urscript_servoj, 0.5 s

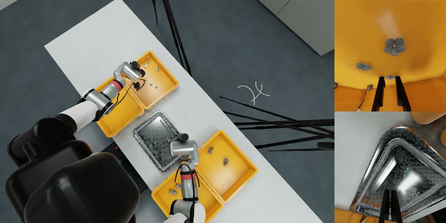R joints -58 -33 51 -83 -54 77 26, 317 -65 56, 0 0 -100, -86 -51 0, 3. L joints -50 28 20 -41 1 56 -138, 425 479 18, 8 16 -98, -87 49 1, 18. Camera 301 -21 1019, 12 14 -98, 78 -63 0
servoj([-1.0054, -0.5705, 0.8861, -1.4552, -0.9420, 1.3422, 0.4568]) # right
rq_move(240) # right
servoj([-0.8762, 0.4952, 0.3519, -0.7131, 0.0105, 0.9710, -2.4148]) # left
rq_move(161) # left

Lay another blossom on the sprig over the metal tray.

rq_move(255) # right
servoj([-0.8445, 0.4859, 0.3550, -0.8011, 0.0225, 1.0251, -2.4113]) # left
rq_move(190) # left
